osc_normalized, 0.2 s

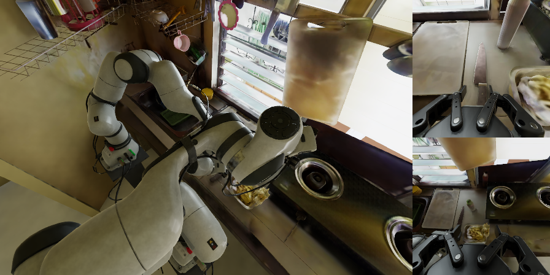R 349 -384 543, 48 0 -88, 0 -100 0, 89. L 332 -178 181, 59 -5 -80, -6 -100 1, 61. Camera -60 -446 1089, 42 43 -80, 72 -70 0

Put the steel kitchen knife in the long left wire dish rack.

[0.000, 0.000, 0.000, 0.000, 0.000, 0.000, -1.00, -0.004, -0.002, -0.027, 0.000, 0.000, 0.000, -0.38]
